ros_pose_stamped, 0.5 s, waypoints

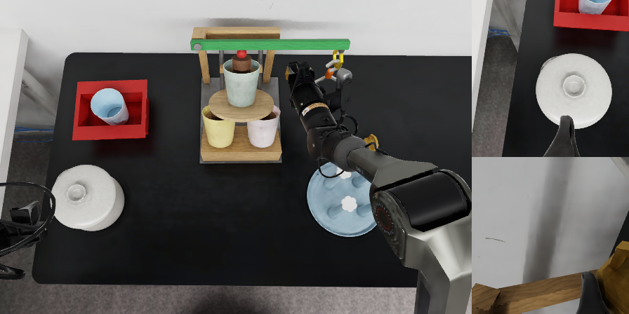R 552 -146 136, 88 17 -44, -41 -16 -90, 37. L 228 314 327, 55 4 -83, 8 -100 0, 57. Camera 149 -6 859, 28 -1 -96, -2 -100 0
right_pose: {position: {x: 0.5525, y: -0.1456, z: 0.1357}, orientation: {x: -0.675, y: 0.513, z: -0.356, w: 0.393}}
right_gripper: {position: 0.0369}
left_pose: {position: {x: 0.2281, y: 0.3139, z: 0.3274}, orientation: {x: -0.957, y: -0.038, z: -0.287, w: 0.011}}
left_gripper: {position: 0.0572}

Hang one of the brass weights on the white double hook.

right_pose: {position: {x: 0.5537, y: -0.1490, z: 0.1131}, orientation: {x: -0.678, y: 0.510, z: -0.356, w: 0.391}}
right_gripper: {position: 0.0238}
left_pose: {position: {x: 0.2280, y: 0.3130, z: 0.3269}, orientation: {x: -0.957, y: -0.039, z: -0.286, w: 0.010}}
left_gripper: {position: 0.0582}
